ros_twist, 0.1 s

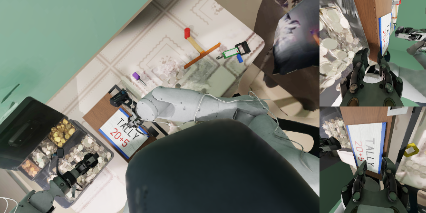R 301 102 134, -4 45 -89, 43 -80 -42, 40. L 218 297 103, 39 -77 -51, 12 -50 85, 23. Camera 190 20 1054, 15 -5 -99, -32 -95 0

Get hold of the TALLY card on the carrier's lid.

right_twist: {linear: {x: 0.000, y: 0.000, z: 0.000}, angular: {x: 0.00, y: 0.00, z: 0.00}}
right_gripper: {position: 0.040}
left_twist: {linear: {x: 0.003, y: -0.021, z: 0.000}, angular: {x: -0.23, y: -0.04, z: 0.07}}
left_gripper: {position: 0.022}
